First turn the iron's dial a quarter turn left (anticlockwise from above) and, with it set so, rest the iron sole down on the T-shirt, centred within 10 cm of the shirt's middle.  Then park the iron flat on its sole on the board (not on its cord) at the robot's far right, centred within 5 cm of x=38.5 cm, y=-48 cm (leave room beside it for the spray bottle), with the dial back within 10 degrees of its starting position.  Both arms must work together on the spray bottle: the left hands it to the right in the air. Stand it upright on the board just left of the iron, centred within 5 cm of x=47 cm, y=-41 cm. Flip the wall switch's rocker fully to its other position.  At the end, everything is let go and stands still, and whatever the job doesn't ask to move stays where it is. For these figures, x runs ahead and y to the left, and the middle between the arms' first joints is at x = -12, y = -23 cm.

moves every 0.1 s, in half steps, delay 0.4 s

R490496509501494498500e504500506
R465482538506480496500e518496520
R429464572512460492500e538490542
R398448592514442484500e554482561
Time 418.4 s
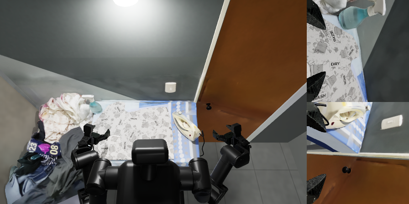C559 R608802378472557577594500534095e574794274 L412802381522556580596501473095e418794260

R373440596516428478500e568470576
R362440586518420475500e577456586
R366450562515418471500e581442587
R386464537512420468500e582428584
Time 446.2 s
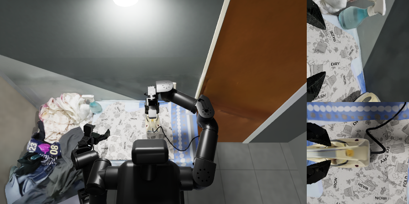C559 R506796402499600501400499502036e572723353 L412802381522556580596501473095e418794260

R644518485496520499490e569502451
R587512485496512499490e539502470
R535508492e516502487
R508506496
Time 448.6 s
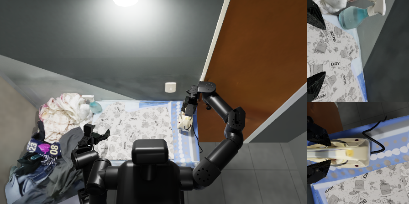C559 R559804405500600500404500527036e600724338 L412802381522556580596501473095e418794260

R498508499
R498508499
R500506500
R500506500
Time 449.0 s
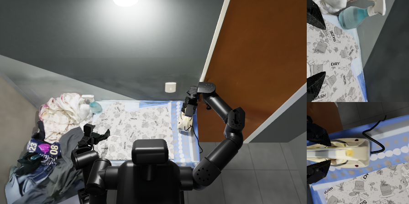C559 R559805405500600500404500527036e600725338 L412802381522556580596501473095e418794260

R500508500
R498506499
hold
hold
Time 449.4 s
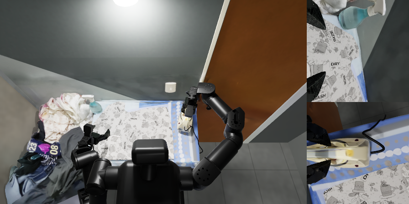C559 R559807405500600500404500527036e600725338 L412802381522556580596501473095e418794260

R497500501500500500540
R497500501500500500540
R500500500500500500540
R503504497498500499528
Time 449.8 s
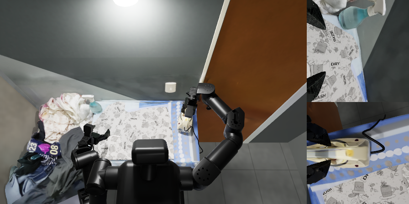C559 R559807404500600500404500527036e600726338 L412802381522556580596501473095e418794260

R503504497498500499514
R503504497500500500506
R501504498
hold
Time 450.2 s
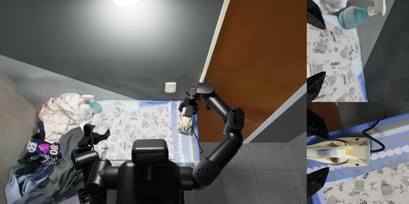C559 R559807405499600500404499527078e600726339 L412802381522556580596501473095e418794260

hold
hold
hold
R501512498500492500500
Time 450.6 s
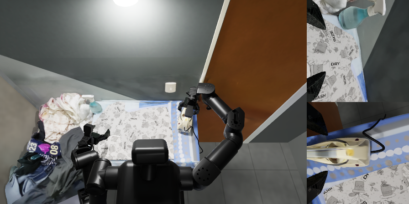C559 R559807405499600500404499527084e600726339 L412802381522556580596501473095e418794260

R500524496500482500500
R500530494499478497500
R500520496499488497500
R497520497498488499500
R499524497500482500500
R500530496500478500500
R500518496500486500500
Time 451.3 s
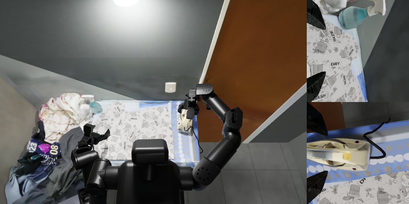C559 R559812404500600500401500516084e598727340 L412802381522556580596501473095e418794260

R497516497498482499500
R497518497500472500500
R496512499500482500470
R496502500499496502471
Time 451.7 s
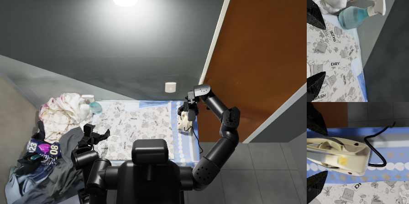C559 R559816403500600500400500504084e596729342 L412802381522556580596501473095e418794260

R497502501500500500475
R502504501500500500488
R502504501500528500487
R500504500500556500487
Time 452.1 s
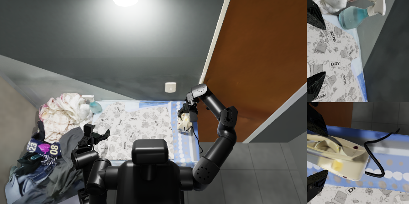C559 R559819403500600500400500491068e594730343 L412802381522556580596501473095e418794260

R504504495500568500490
R505504493500572500490
R505504493498572499490
R505504493498572499490
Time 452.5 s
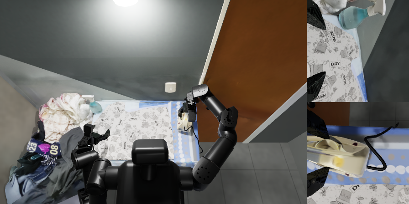C559 R559819404500600500401500512068e596730341 L412802381522556580596501473095e418794260

R505504493500540500490
R505502493500510500490
R504502495498500499514
R504502495498500499513
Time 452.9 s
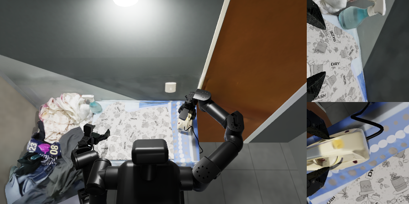C559 R558819404500600500421500561068e602732336 L412802381522556580596501473095e418794260

R503500497498500499511
R501498498500500500505
R500498500500460500500
R500498500500454500500
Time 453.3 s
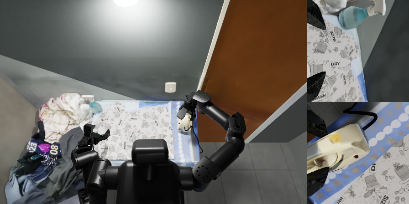C559 R559819403500600500423500564075e604732334 L412802381522556580596501473095e418794260

R504496508500442500500
R500496506502452501500
R502494507503438499500
R499496504500410500500
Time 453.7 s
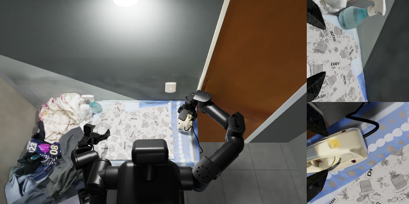C559 R559819402500600499412501548080e602732336 L412802381522556580596501473095e418794260

R497494508500444500474
R492490510500486500474
R496496505502498501479
R499500504503500499491
